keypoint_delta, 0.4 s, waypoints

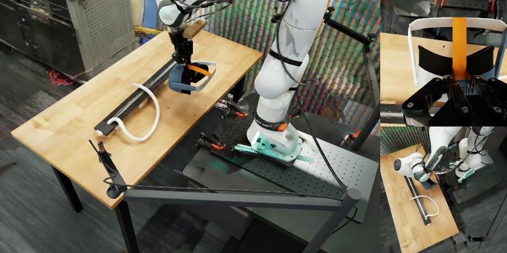R 7 813 1110, 28 95 -15, -48 0 -88, 26. Camera 1030, 2 73 68, 100 -2 0

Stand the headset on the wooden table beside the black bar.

R521530579485501468505500516
